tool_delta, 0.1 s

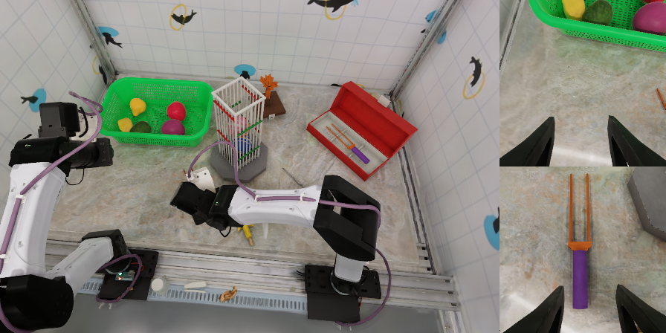R -106 745 337, -24 81 53, 90 -1 43, 40. L -371 629 419, -7 83 56, 99 0 13, 40. Camera 829, 2 85 52, 100 -2 0

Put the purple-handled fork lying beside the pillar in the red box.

R500499502501500500501 L500500500500500500499
